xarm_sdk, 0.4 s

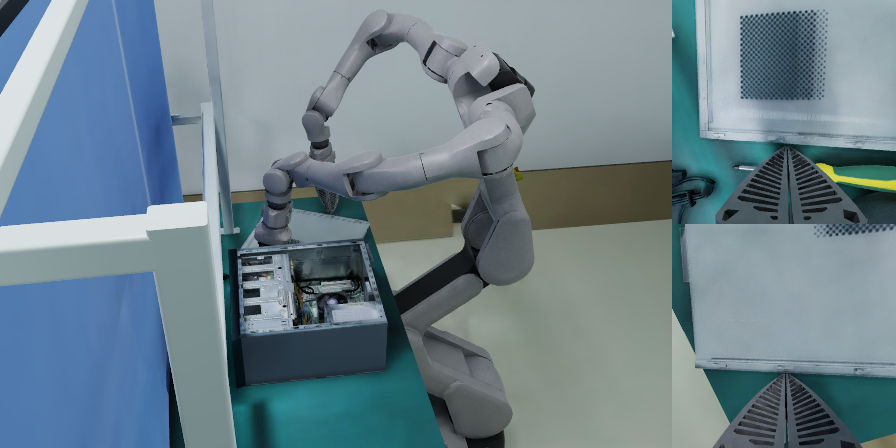R 331 -398 17, -14 5 -99, 91 -38 -15, 0. L 541 -99 15, 13 -6 -99, -92 38 -14, 0. Camera 511 1573 1314, -8 -82 -56, -100 10 0
right.set_servo_cartesian([331.3, -398.5, 16.6, -171.6, 0.6, 67.6])
right.set_gripper_position(0)
left.set_servo_cartesian([540.9, -98.9, 15.3, -171.7, -0.3, -112.3])
left.set_gripper_position(0)

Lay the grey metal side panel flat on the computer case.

right.set_servo_cartesian([332.3, -391.3, 14.9, -171.2, 0.6, 67.5])
left.set_servo_cartesian([533.6, -107.2, 15.1, -171.9, -0.5, -112.3])
